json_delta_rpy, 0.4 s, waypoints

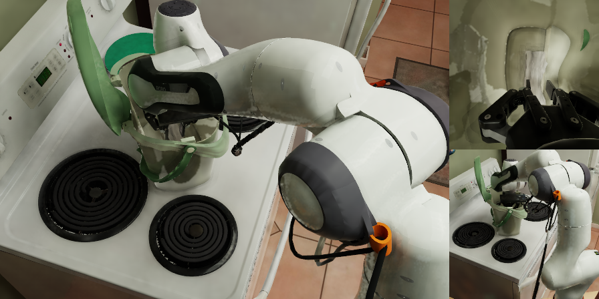R 584 195 67, -1 9 -100, -4 99 9, 36. Camera -76 288 911, 56 -18 -81, -29 -96 2

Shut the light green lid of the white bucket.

{"arm": {"position": {"x": 0.3, "y": -13.7, "z": 99.2}, "rotation": {"roll": 0.1, "pitch": 0.0, "yaw": 0.1}}}
